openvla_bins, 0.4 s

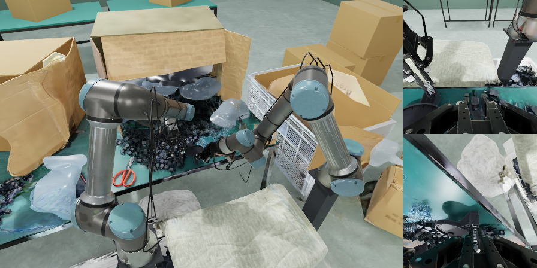R -11 113 1305, -68 32 66, -32 67 -66, 10. L -119 122 1309, 26 97 -2, -93 24 -27, 27. Camera 1005, 0 -75 -66

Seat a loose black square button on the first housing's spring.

128 129 128 128 128 128 0 128 128 128 128 128 128 79
